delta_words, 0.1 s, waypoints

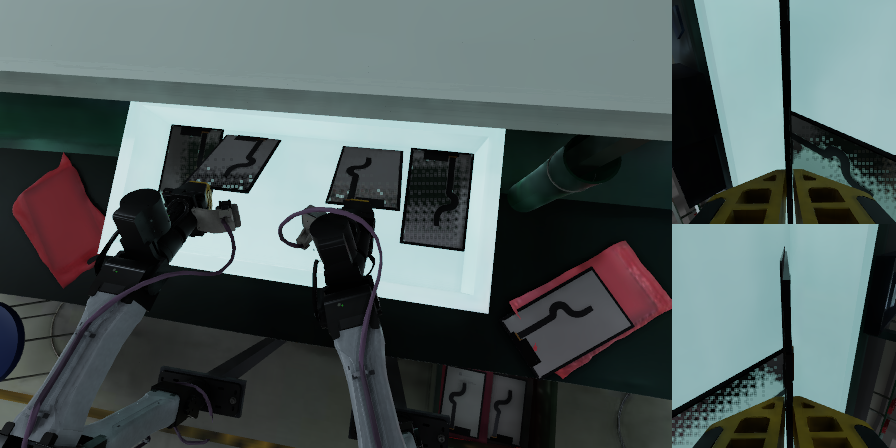R -32 675 118, 11 67 74, 8 -74 66, 3. L -345 673 161, 11 67 73, -10 74 -67, 3. Camera 840, -11 99 13, 99 12 0

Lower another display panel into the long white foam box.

R right 4 down 4 away 10 tipaway 1 cw 1 close 3 L right 2 down 4 away 12 tipaway 1 close 3
